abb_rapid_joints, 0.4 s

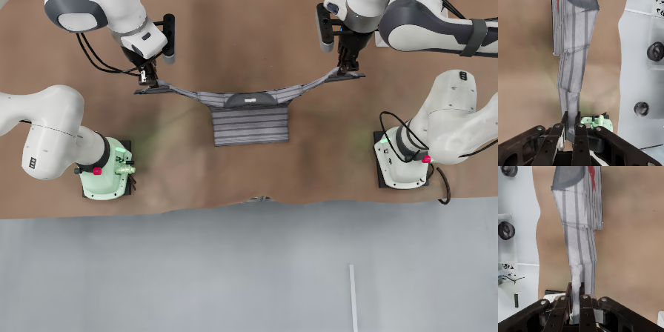R joints 77 -42 -18 -142 1 97 -27, 140 -244 375, -22 4 -97, 97 2 -22, 12. L joints -106 -55 36 -144 16 92 4, 124 260 376, -24 -2 -97, -97 -3 24, 12. Camera -287 13 1303, 18 0 -98, -4 -100 -1
T_ROB_R: MoveAbsJ [77.4,-42.5,-18.0,-142.4,0.6,97.4,-26.9], vmax, fine, tool0;
T_ROB_R: g_MoveTo 12.0;
T_ROB_L: MoveAbsJ [-105.8,-55.4,36.4,-143.8,15.8,92.4,4.0], vmax, fine, tool0;
T_ROB_L: g_MoveTo 11.7;

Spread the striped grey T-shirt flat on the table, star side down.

T_ROB_R: MoveAbsJ [76.1,-35.1,-25.2,-141.2,-0.9,101.4,-34.6], vmax, fine, tool0;
T_ROB_R: g_MoveTo 0.2;
T_ROB_L: MoveAbsJ [-105.5,-53.1,45.8,-143.3,21.6,95.6,10.5], vmax, fine, tool0;
T_ROB_L: g_MoveTo 0.0;
